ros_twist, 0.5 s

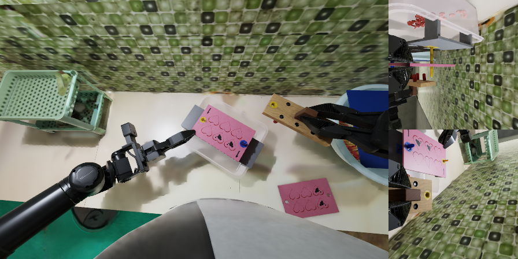R 292 -214 238, 45 79 -43, 87 -49 0, 18. L 256 87 138, 50 -87 0, -1 0 100, 5. Camera 144 44 607, 26 8 -96, 6 -100 -6

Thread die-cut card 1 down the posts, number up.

right_twist: {linear: {x: 0.000, y: 0.000, z: 0.000}, angular: {x: 0.00, y: 0.00, z: 0.00}}
right_gripper: {position: 0.000}
left_twist: {linear: {x: 0.000, y: -0.001, z: -0.022}, angular: {x: 0.00, y: 0.00, z: 0.00}}
left_gripper: {position: 0.000}
